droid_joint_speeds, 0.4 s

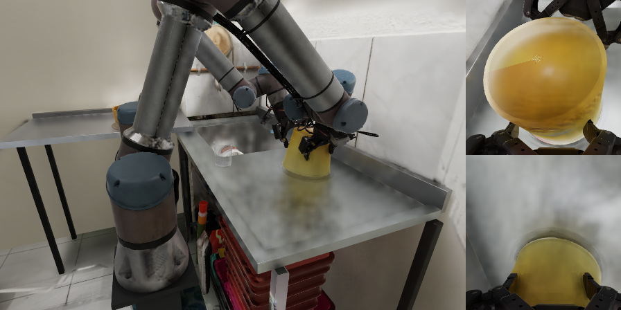R joints 89 -69 112 -145 -66 -82, 591 -58 88, 20 41 -89, -98 13 -15, 88. L joints 63 -68 116 -162 -103 -133, 583 67 90, 25 -38 -89, -95 -26 -16, 88. Camera 8 -755 442, 33 87 -38, 94 -35 0

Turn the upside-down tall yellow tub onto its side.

[-0.01, -0.03, -0.24, 0.60, -0.02, 0.02, 0.00, 0.05, -0.02, -0.25, 0.58, -0.18, 0.04, 0.00]
